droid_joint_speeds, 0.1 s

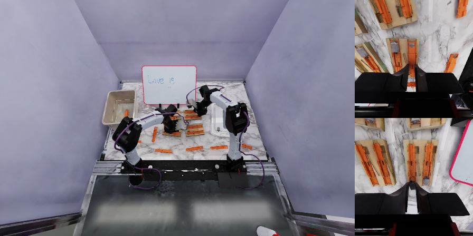R joints 20 119 93 -56 -24 -72, 378 -126 55, -3 43 -90, 100 6 -1, 20. L joints -38 99 63 -42 20 56, 242 79 43, -5 -39 -92, -99 12 0, 18. Camera -169 40 957, 49 0 -87, -1 -100 0

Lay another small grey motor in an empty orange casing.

[0.00, -0.01, -0.02, 0.03, -0.02, 0.01, 1.00, 0.00, 0.00, 0.00, 0.00, 0.00, 0.01, 1.00]
